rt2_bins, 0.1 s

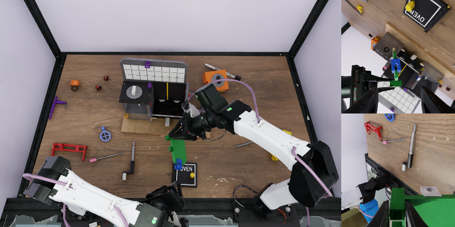R 206 8 195, -7 76 -65, 6 -65 -76, 14. L 34 16 198, 76 -29 -58, -14 80 -58, 43. Camera -178 25 979, 51 -1 -86, 0 -100 1

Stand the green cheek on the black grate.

0 128 128 128 128 128 128 255 128 128 128 128 128 128 144
